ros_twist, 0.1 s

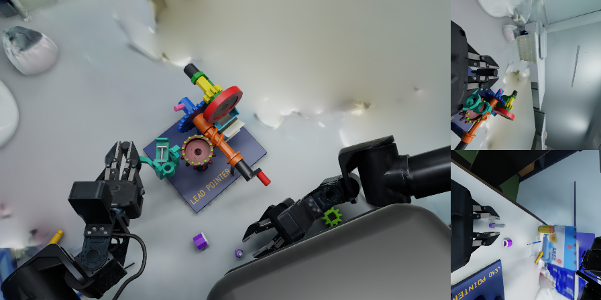R 142 -18 84, -19 83 -53, 97 23 1, 32. L 385 153 246, 88 -36 -32, -38 -93 0, 17. Camera 164 42 907, 23 -9 -97, -36 -93 0

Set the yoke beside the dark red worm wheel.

right_twist: {linear: {x: 0.000, y: 0.000, z: 0.000}, angular: {x: 0.00, y: 0.00, z: 0.00}}
right_gripper: {position: 0.032}
left_twist: {linear: {x: -0.007, y: -0.037, z: -0.008}, angular: {x: -0.16, y: -0.09, z: -0.03}}
left_gripper: {position: 0.000}
